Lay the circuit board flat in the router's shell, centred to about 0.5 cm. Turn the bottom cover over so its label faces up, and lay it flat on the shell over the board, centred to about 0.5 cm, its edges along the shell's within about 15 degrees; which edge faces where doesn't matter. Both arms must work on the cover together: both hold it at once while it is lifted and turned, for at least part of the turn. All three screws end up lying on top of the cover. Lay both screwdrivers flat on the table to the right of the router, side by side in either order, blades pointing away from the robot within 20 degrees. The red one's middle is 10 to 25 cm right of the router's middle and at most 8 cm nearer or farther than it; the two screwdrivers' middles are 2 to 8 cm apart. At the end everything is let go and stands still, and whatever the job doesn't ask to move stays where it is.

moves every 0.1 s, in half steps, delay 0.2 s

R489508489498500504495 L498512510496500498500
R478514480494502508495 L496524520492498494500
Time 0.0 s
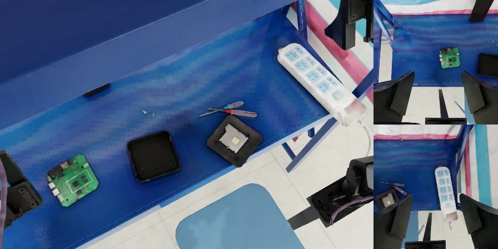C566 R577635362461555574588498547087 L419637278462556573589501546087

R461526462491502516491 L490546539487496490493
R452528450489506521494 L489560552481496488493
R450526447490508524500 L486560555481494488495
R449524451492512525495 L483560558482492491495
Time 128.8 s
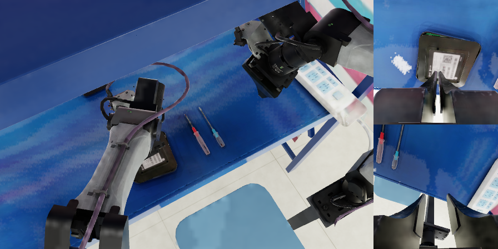C566 R543675347467591523560501580039 L471699315478593528586505550003

L518512494501508492498
L518512492499508491498
L518508494500508494498
L513500501502506494498
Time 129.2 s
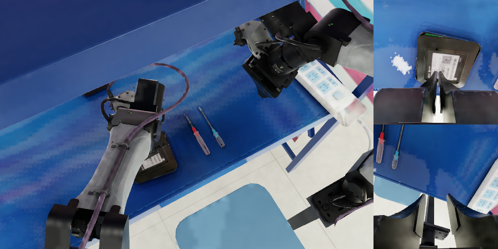C566 R543675347467591523560501580039 L471700314480594528587504549003

L508496501
L502494501
L499494502
L497494501
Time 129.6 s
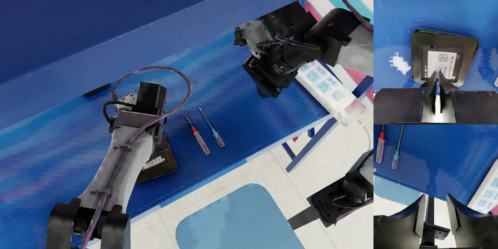C566 R543675347467591523560501580039 L473701314483594529588502547003

L497492501
L497492501
L497492501
L497494501
L497494501
L497494501
L497494501
L498494499
L498496499
hold
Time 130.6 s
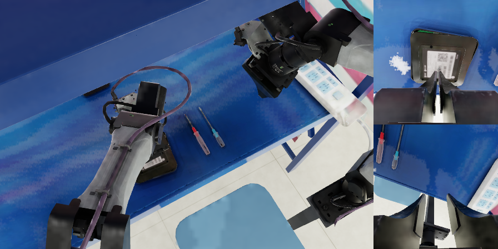C566 R543675347467591523560501580039 L473701314483594529589501546003

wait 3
L500504500
L500506500
L500510500
L499512502
L499512502500500500514
L501510503500500500506
L501508503
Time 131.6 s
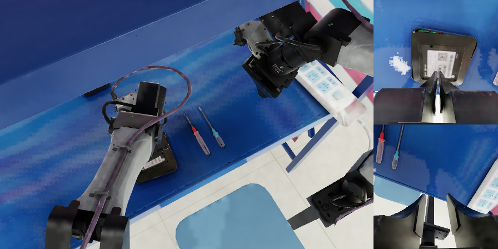C566 R543675347467591523560501580039 L473701314484594529589501546004

L500508504
L500508504
L501508503
L502508501
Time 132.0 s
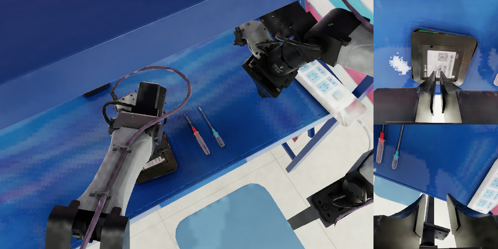C566 R543675347467591523560501580039 L473701314484594530589501546007

L500508500497500501506
L500506500497498501506
L500506500497498501505
L500506500
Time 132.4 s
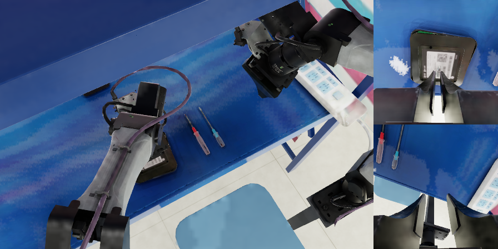C566 R543675347467591523560501580039 L473701314484594530589500546012

L498506499
L498506499
L499498502
L499490502
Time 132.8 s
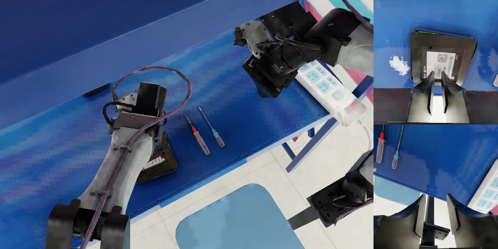C566 R543675347467591523560501580039 L473702314484594529589501546012

L499458502
L498428504
L487406490504500502510
L471400471504500502510
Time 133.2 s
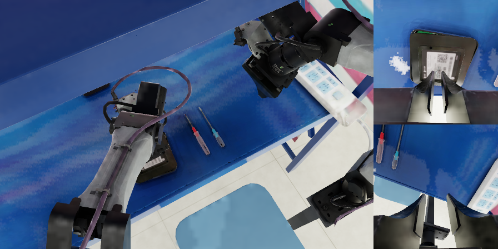C566 R543675347467591523560501580039 L473699315484594529589501546012

L453416442506500502515
L434426434507500503510
L425446424508500506506
L449470440
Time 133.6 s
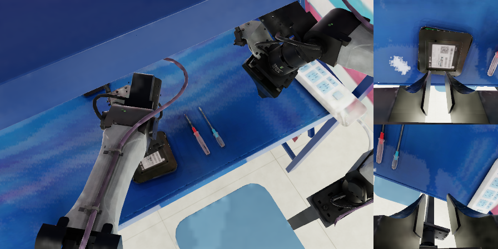C566 R543675347467591523560501580039 L469688311483593533588499548030

L453478442503506503510
L453478446505506504510
L447474444507504503506
L455468458512504503500
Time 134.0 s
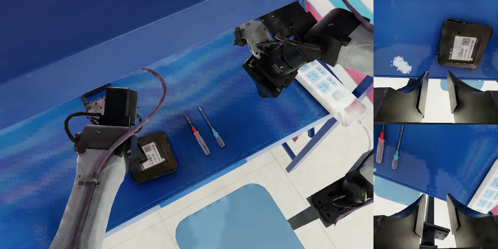C566 R543675347467591523560501580039 L460687301480593531587503548040

L472472473510506502500
L478480476508506501500
L481484479506506500500
L481484479509506499500
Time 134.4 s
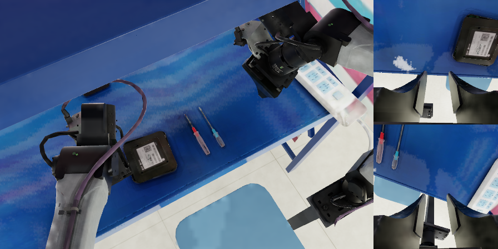C566 R543675347467591523560501580039 L454684296478592533587503549040

L483480482509506499500
L486480486509506499500
L487480488509504499500
L486484486509504499500
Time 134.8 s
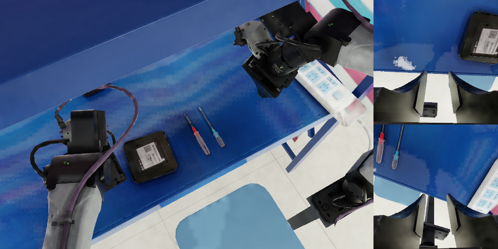C566 R543675347467591523560501580039 L451683293478592534588503548040

L489484485508504501500
L494484489508504501500
L496484494509504499500
L497486497509502499500
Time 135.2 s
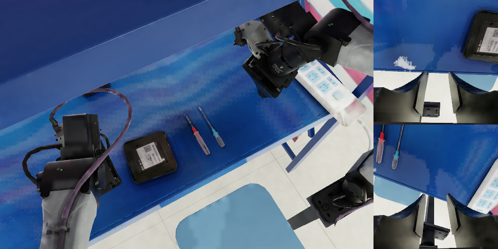C566 R543675347467591523560501580039 L450683291478591534588503548040

L497486497507502499500
L499486497509502499500
L499486497509502499500
L498488499506502500500
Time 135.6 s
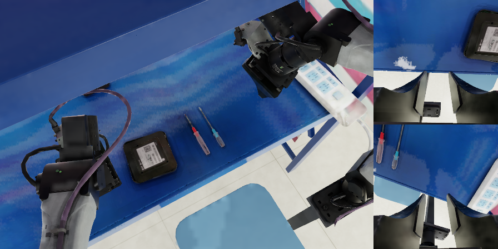C566 R543675347467591523560501580039 L449683291478591535588503548040

L499492502
L498498504
hold
hold
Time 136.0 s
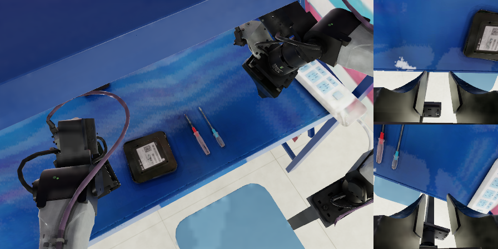C566 R543675347467591523560501580039 L449681290479590537588502547040

hold
hold
hold
hold
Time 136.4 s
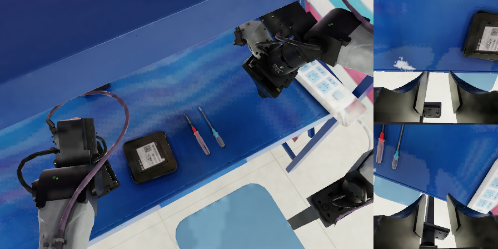C566 R543675347467591523560501580039 L449681290479590537588501547040

hold
hold
hold
hold
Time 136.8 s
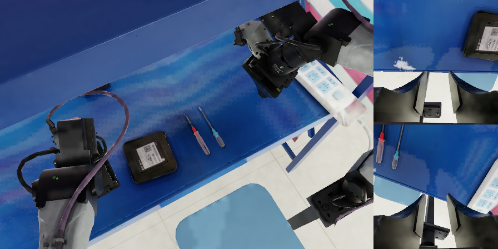C566 R543675347467591523560501580039 L449681290479590537588501547040

hold
hold
hold
hold
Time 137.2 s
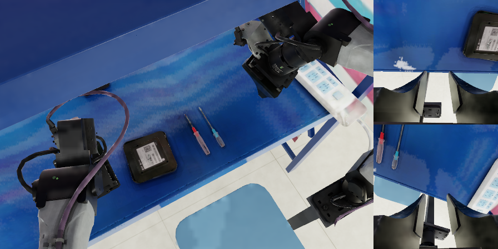C566 R543675347467591523560501580039 L449681290479590537588501547040

done
